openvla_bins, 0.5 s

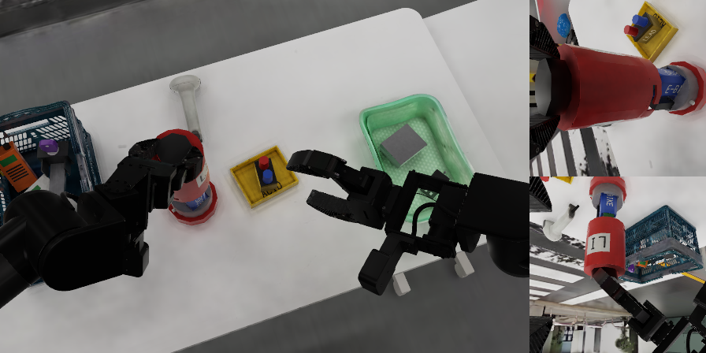R 46 3 899, -83 -23 50, -33 -51 -79, 101. L -153 -43 972, 17 -39 90, -97 -21 9, 58. Camera 1166, 0 -36 -93

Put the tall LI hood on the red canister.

128 128 128 128 128 128 255 128 139 157 128 128 128 42
